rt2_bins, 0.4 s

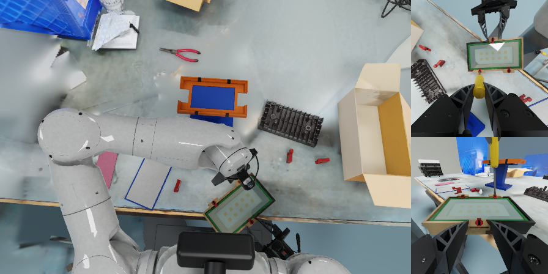R 113 -148 42, 70 62 -34, 66 -75 0, 42. L 258 -71 196, -2 -21 -98, -63 76 -15, 22. Camera 99 18 1038, 31 2 -95, 5 -100 0

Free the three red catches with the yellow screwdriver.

0 128 128 128 128 128 128 255 133 126 129 128 129 86 255
